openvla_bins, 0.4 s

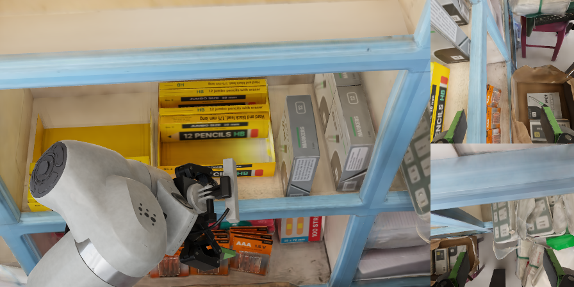R 347 -26 788, 2 8 100, 100 2 -2, 88. L 20 123 968, 61 28 74, 7 91 -40, 87. Camera 941, 0 -57 -82

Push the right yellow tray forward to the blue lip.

128 128 128 128 128 128 255 125 88 156 120 153 116 255
